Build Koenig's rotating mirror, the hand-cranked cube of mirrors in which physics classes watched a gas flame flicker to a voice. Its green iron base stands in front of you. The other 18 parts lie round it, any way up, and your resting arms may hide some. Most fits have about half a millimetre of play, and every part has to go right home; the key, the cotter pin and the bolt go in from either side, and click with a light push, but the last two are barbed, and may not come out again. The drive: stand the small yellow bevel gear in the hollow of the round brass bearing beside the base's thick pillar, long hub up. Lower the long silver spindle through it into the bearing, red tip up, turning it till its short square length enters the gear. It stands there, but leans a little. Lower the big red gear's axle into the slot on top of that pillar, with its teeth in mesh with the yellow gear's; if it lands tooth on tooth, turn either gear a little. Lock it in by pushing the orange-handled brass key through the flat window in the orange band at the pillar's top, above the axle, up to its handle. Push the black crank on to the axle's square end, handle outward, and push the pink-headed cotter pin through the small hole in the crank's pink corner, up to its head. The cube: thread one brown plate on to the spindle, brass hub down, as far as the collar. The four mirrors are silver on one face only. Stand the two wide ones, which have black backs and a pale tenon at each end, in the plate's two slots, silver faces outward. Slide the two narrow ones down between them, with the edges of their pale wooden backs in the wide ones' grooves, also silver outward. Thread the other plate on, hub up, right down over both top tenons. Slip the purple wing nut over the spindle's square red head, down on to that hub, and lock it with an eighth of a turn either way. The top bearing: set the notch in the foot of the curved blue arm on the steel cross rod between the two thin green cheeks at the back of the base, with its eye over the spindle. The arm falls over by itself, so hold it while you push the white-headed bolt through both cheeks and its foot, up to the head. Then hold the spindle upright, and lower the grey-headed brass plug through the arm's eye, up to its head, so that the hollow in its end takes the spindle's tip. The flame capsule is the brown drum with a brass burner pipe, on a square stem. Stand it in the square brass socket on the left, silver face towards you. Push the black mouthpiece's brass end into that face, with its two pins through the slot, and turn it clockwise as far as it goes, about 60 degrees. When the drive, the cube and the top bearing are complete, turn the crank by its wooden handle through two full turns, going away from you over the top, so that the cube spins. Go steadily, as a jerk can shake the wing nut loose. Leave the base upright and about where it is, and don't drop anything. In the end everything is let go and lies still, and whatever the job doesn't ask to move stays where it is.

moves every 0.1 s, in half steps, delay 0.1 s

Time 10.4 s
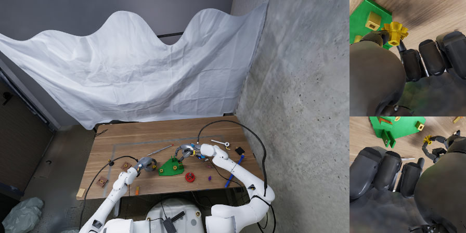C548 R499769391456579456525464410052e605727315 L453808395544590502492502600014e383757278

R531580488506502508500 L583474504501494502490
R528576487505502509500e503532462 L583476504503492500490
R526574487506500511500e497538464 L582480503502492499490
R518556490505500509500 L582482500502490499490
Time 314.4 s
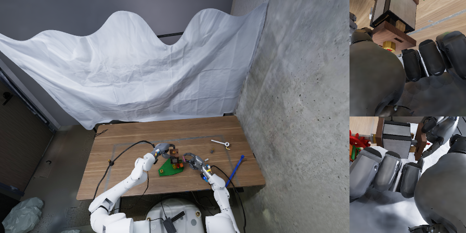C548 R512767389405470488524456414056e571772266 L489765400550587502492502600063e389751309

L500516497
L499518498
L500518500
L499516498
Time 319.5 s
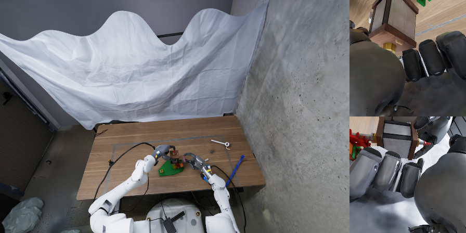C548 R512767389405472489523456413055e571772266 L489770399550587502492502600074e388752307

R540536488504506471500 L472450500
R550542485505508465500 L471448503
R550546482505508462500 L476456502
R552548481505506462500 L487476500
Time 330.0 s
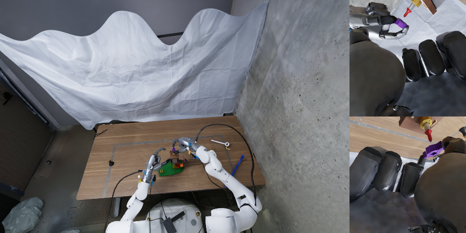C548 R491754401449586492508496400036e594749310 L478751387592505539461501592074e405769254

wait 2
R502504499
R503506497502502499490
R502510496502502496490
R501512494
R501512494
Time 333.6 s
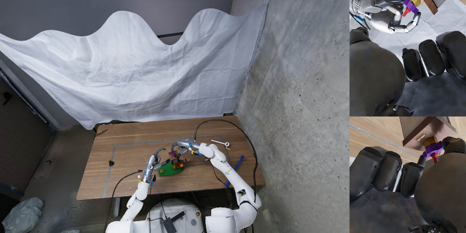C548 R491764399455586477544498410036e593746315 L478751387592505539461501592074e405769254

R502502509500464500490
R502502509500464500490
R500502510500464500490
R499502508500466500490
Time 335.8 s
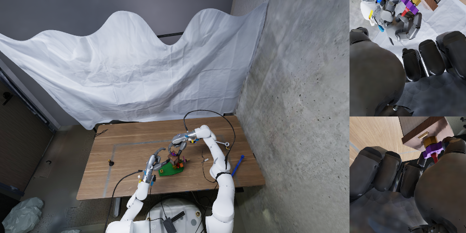C548 R490764399476585453589500455036e558727352 L478751387592505539461501592074e405769254

hold
hold
hold
hold
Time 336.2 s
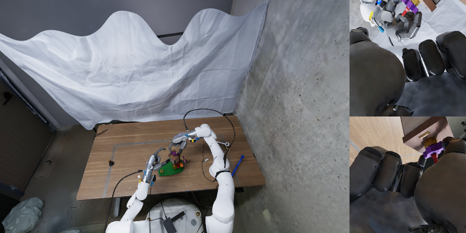C548 R491764400477586454589499455036e556725353 L478751387592505539461501592074e404769255

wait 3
Le475492510
Le452482523
L504498499e438474535
L506496498e439472539
L506498498e442468542
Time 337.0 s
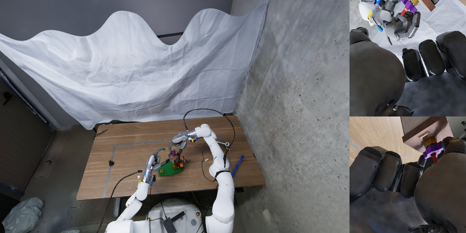C548 R491764400477586454589499455036e556725353 L477751387592504540460502592074e396765259

L506498498e446466544
L507498499e448464547
L507498499e452462549
L506496498e454460551
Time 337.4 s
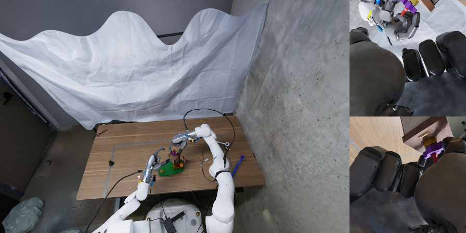C548 R491764400477586454589499455036e556725353 L477751387592505540460502592074e386759266

L506496498
L506496498
L504496499
hold
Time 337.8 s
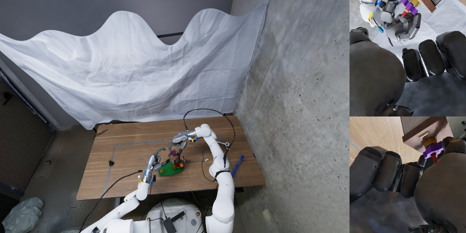C548 R491764400477586454589500455036e556725353 L478751387592505539461501592074e381755272

hold
hold
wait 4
L500500500498496501509
L501498502498490504509
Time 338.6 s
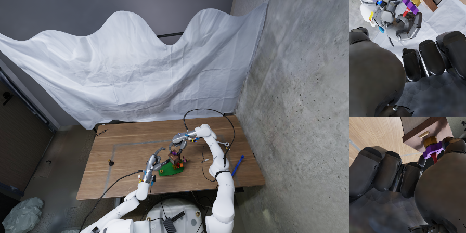C548 R491764400477586454589500455036e556725353 L478751387592505539461501592076e381755272

L507504499495482509505
L512510498492478512500
L516530497490474513500
L516548500491472515500
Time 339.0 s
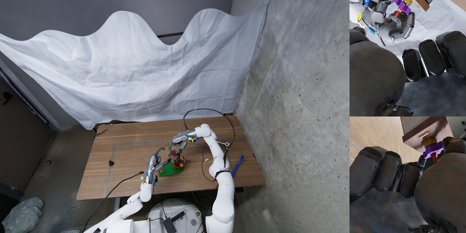C548 R491764400477586454589500455036e556725353 L478753388584514552448501585082e384758271

L517556499490478510500
L514548499492486506500e554538477
L508542501495490507500e550530472
L502538499495490504500
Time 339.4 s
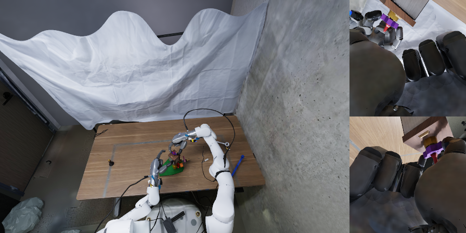C548 R491764400477586454589500455036e556725353 L481761388575523562436500577082e394765269

L500532500497492503500
L503526497
L502522499497496503500e525512480
L502518499e529512476
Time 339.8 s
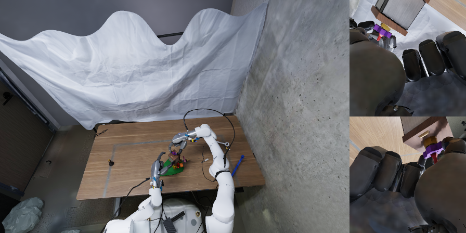C548 R491764400477586454589500455036e556725353 L481767388572525565433499574082e398768267

L500520500497496500500
L498516501
L498512501498498501500
L502512499e520506484
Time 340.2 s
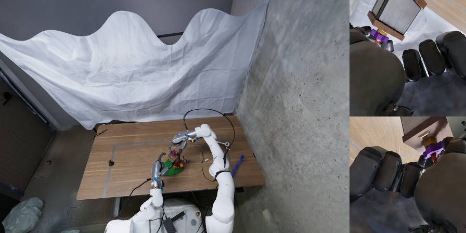C548 R491764400477586454589500455036e556725353 L481769388570527566432500573082e402770264

L502510499e520506484
L497508500
L496504501
hold
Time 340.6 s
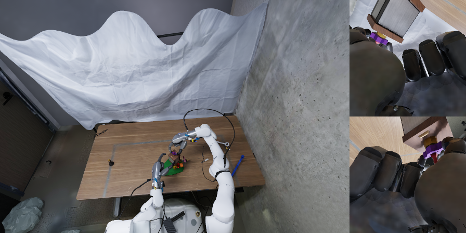C548 R491764400477586454589500455036e556725353 L481770388570527566432500573082e404770262

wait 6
L507502505
L512504511
L521506519500498500495
L525508524500498500495e534514516
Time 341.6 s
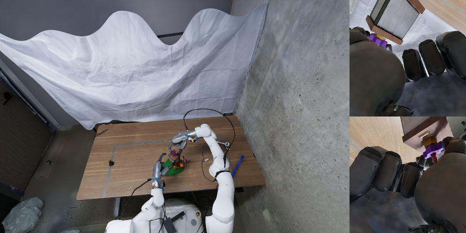C548 R491764400477586454589500455036e556725353 L482772390570527566431500573082e406771263

L521504516
L517504515
L516504513
L513504513
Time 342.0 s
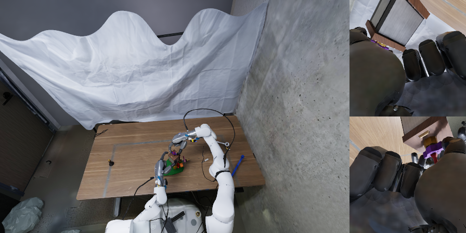C548 R491764400477586454589500455036e556725353 L486773393569527567431500572079e410773265

L510502510
L509500508
L507498505501502502480e512504498
L504498502501502502480e509502495
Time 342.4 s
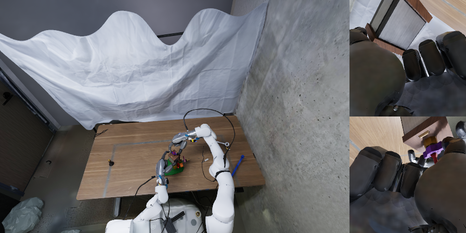C548 R491764400477586454589500455036e556725353 L488773395570527566431500572073e412774267

L498500501500500500493
hold
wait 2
L500502500500504500500
L500502500500506500500
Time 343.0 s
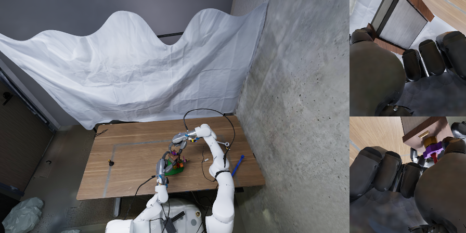C548 R491764400477586454589499455036e556725353 L488773395570527566432499573064e412774267

L496502501500514500500
L497502503499520498500
L495502504498524501500
L495502504498524501500
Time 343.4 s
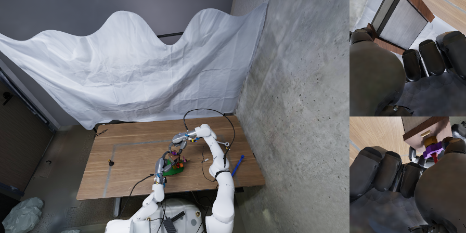C548 R491764400477586454589499455036e556725353 L488773395577527558440500580064e407772268

L495502504500524500500
L495502504501522502500
L495502504501522502500
L495502504498524501500
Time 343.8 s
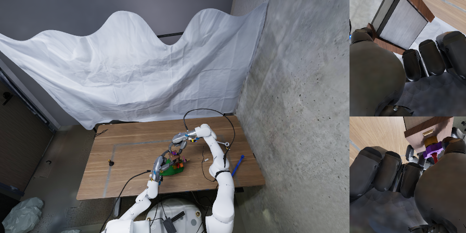C548 R491764400477586454589499455036e556725353 L487773396585526545453500588064e399768271

L497502505498524501500
L497502505501522502500
L497502505501518502500
L495502504501512502500
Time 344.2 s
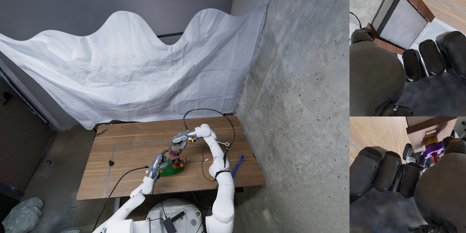C548 R491764400477586454589500455036e556725353 L487773397591526531468500595063e393765275

hold
hold
hold
hold
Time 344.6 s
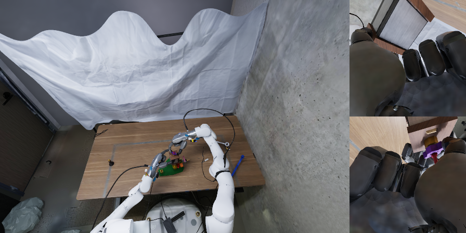C548 R491764400477586454589500455036e556725353 L486773397592527528471500596063e392764277

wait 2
R500502500500500500515 L500500500498500501518
R500502500500500500515 L500500500498500501518
R500500500500500500515 L500498500500500500509
L503494500
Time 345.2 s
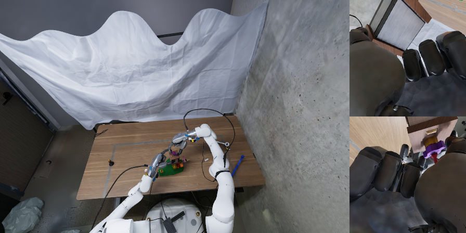C548 R491764401477586454589500455045e556725353 L486774397592528528471500596076e392764277

L503494500
L503494500
L504494499
L504494499
L502496499
L502496499
L502496499
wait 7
R501496502 L493498498
R501490502 L487496497
